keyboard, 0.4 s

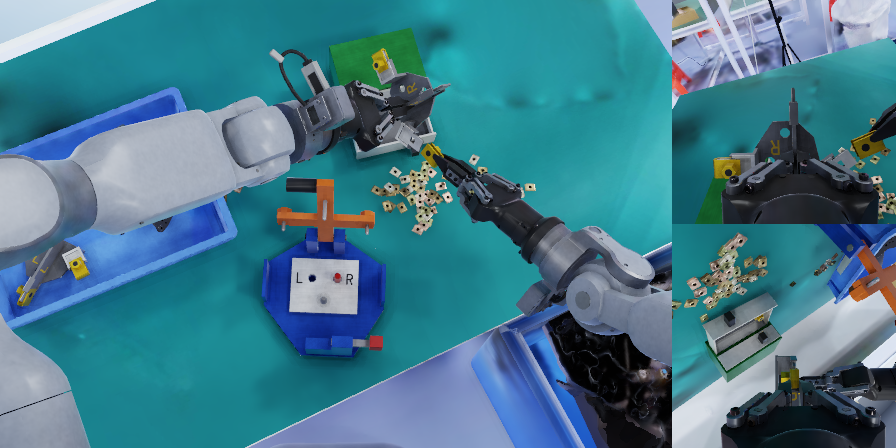R 144 1095 422, -66 24 71, -68 -60 -43, 9. L 103 1097 502, 69 59 42, 36 23 -91, 4. Camera 1254, 0 96 29, 100 0 0

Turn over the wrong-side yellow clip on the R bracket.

R> d3 s3 j1 x9 L> x4
